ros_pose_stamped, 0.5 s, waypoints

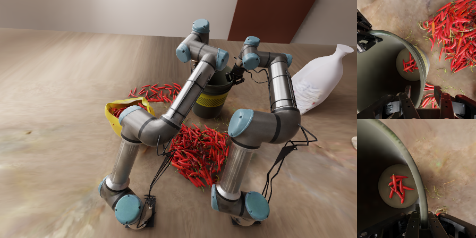R 717 -323 350, 5 8 -100, -50 -86 -9, 8. L 686 -91 461, 22 -14 -97, -65 72 -25, 50. Camera -75 68 985, 62 -1 -79, -2 -100 0
right_pose: {position: {x: 0.7173, y: -0.3229, z: 0.3496}, orientation: {x: -0.964, y: 0.261, z: -0.012, w: 0.044}}
right_gripper: {position: 0.0079}
left_pose: {position: {x: 0.6859, y: -0.0909, z: 0.4612}, orientation: {x: -0.361, y: 0.923, z: -0.105, w: 0.077}}
left_gripper: {position: 0.0503}

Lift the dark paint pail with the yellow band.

right_pose: {position: {x: 0.7180, y: -0.3197, z: 0.3237}, orientation: {x: -0.965, y: 0.260, z: -0.011, w: 0.038}}
right_gripper: {position: 0.0000}
left_gripper: {position: 0.0501}
